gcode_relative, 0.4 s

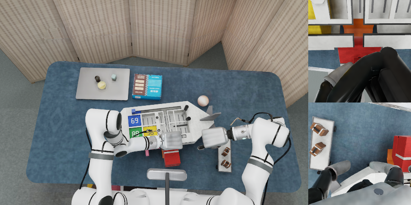R 261 -199 199, -18 6 -98, -15 98 9, 34, tips 3 96 124, -7 127 146, -14 80 85, -30 80 74, -46 82 67. L 265 -35 151, -18 -4 -98, 15 -99 2, 17, tips 7 98 119, 27 115 142, 22 86 74, 40 82 70, 57 84 61. Camera -16 50 1337, 40 0 -92, 3 -100 1

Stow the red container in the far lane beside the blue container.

T1 G91 G1 X0.0 Y0.0 Z0.0 A0.0 B0.0 C0.0 S40.0
T2 G91 G1 X8.3 Y1.7 Z1.4 A0.1 B0.0 C0.1 S0.0
